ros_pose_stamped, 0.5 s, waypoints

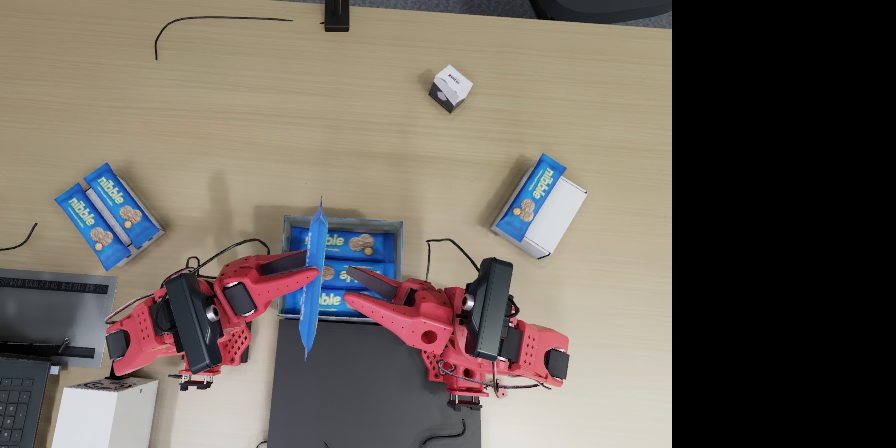R 41 -17 297, 22 96 18, -55 -3 83, 52. L 65 30 302, 40 -90 20, 55 6 -83, 36. Camera 3 -3 700, 25 2 -97, 7 -100 0
right_pose: {position: {x: 0.0413, y: -0.0170, z: 0.2968}, orientation: {x: -0.109, y: 0.631, z: 0.709, w: 0.294}}
right_gripper: {position: 0.0516}
left_pose: {position: {x: 0.0653, y: 0.0303, z: 0.3025}, orientation: {x: 0.046, y: 0.632, z: -0.683, w: 0.364}}
left_gripper: {position: 0.0364}

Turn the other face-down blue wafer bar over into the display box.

right_pose: {position: {x: 0.0424, y: -0.0029, z: 0.3028}, orientation: {x: -0.111, y: 0.633, z: 0.707, w: 0.296}}
right_gripper: {position: 0.0518}
left_pose: {position: {x: 0.0722, y: 0.0168, z: 0.3065}, orientation: {x: 0.046, y: 0.634, z: -0.681, w: 0.363}}
left_gripper: {position: 0.0296}
